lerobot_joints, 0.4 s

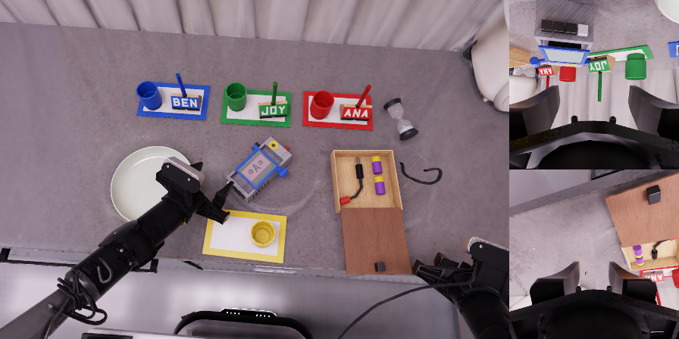R joints -23 51 -45 4 53 -7, 218 -383 154, 55 -21 -81, 32 95 -3, 37. L joints -31 88 -50 41 -2 -44, 371 68 122, 73 -45 -52, 51 86 -4, 73. Camera 152 -26 762, 35 1 -94, 5 -100 1
{"right_j1.pos": -23.2, "right_j2.pos": 51.2, "right_j3.pos": -45.4, "right_j4.pos": 3.6, "right_j5.pos": 53.1, "right_j6.pos": -6.9, "right_grip.pos": 43, "left_j1.pos": -31.2, "left_j2.pos": 88.0, "left_j3.pos": -49.9, "left_j4.pos": 40.9, "left_j5.pos": -1.6, "left_j6.pos": -43.5, "left_grip.pos": 85}

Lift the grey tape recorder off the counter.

{"right_j1.pos": -29.9, "right_j2.pos": 49.3, "right_j3.pos": -45.0, "right_j4.pos": 6.2, "right_j5.pos": 44.5, "right_j6.pos": -8.7, "right_grip.pos": 45, "left_j1.pos": -33.0, "left_j2.pos": 94.8, "left_j3.pos": -54.0, "left_j4.pos": 36.7, "left_j5.pos": -9.3, "left_j6.pos": -35.1, "left_grip.pos": 99}
